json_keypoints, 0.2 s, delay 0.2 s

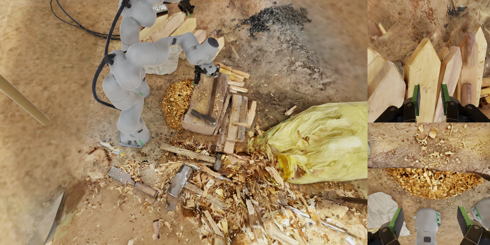R 396 64 287, -23 7 -97, -22 -97 -2, 88. L 405 674 282, 29 7 -95, 81 -56 21, 37. Camera 260 -875 1524, 3 45 -89, 100 -7 0
{"right": {"points": [423.3, 55.4, 403.0, 407.5, 116.0, 287.4, 383.6, 11.1, 285.7]}, "left": {"points": [370.2, 666.2, 396.7, 428.2, 658.7, 288.2, 382.4, 690.2, 276.4]}}

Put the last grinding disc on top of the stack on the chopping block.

{"right": {"points": [416.8, 52.0, 412.2, 399.6, 113.9, 297.5, 377.2, 8.7, 294.5]}, "left": {"points": [370.2, 666.3, 396.9, 428.2, 658.8, 288.3, 382.7, 690.2, 276.6]}}
